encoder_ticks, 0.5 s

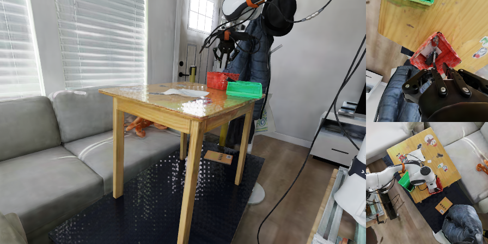R joints -19 15 5 -91 -10 118 41, 662 -210 119, 15 -18 -97, 78 63 1, 24. Camera 79 701 146, 64 -70 -32, -72 -69 7
1831,2221,2100,1014,1930,3386,2515,24

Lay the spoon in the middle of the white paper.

1831,2249,2093,1054,1922,3372,2528,24
